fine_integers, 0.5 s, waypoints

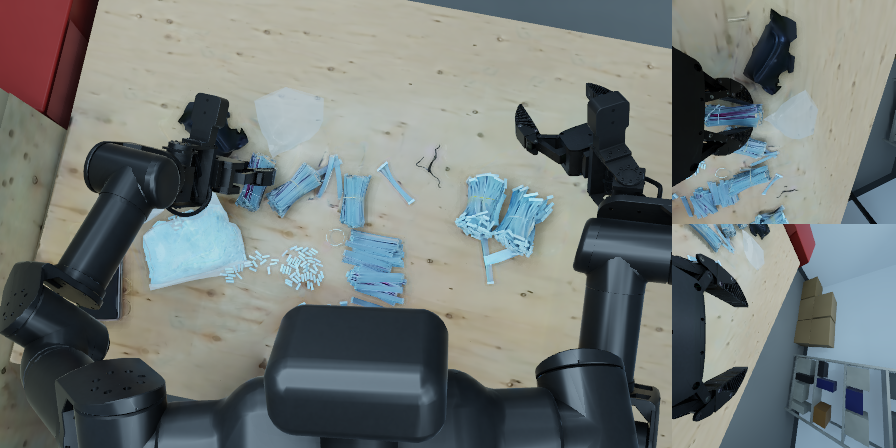R 482 -335 224, 79 22 -57, 27 -96 1, 105. L 420 148 29, 19 -44 -88, -33 -87 37, 43. Camera 87 19 1496, 16 -1 -99, -4 -100 0
48220,-33516,22383,-26522,-3743,-13933,10520,42017,14758,2862,26617,-4003,3704,4344

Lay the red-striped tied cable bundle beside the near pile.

48220,-33516,22383,-26522,-3743,-13933,10520,42093,14796,4786,26597,-4023,3788,0
